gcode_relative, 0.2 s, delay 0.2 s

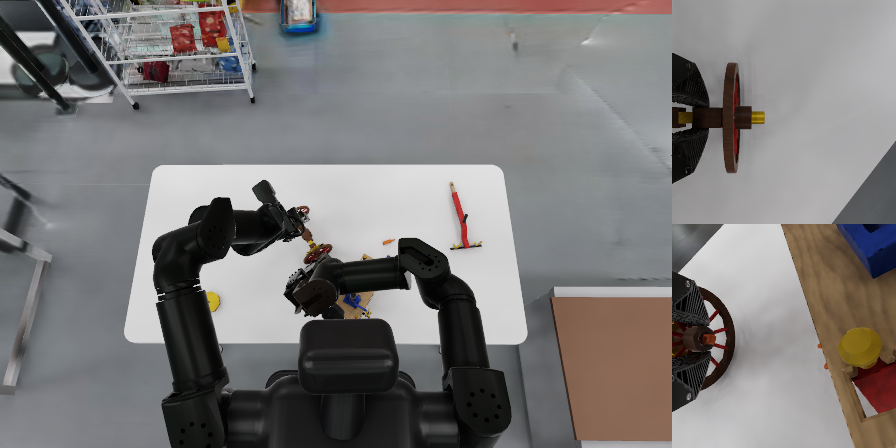R 433 68 56, 64 -12 -76, -45 74 -50, 23. L 547 136 61, 36 -11 -92, 49 -82 29, 18. Camera 29 1 1346, 37 1 -93, 1 -100 -1

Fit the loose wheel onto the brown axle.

T1 G91 G1 X-1.2 Y-0.8 Z-1.3 A-0.3 B0.1 C0.1 S0.0
T2 G91 G1 X-0.5 Y-0.6 Z0.4 A-0.2 B0.2 C-0.1 S0.0
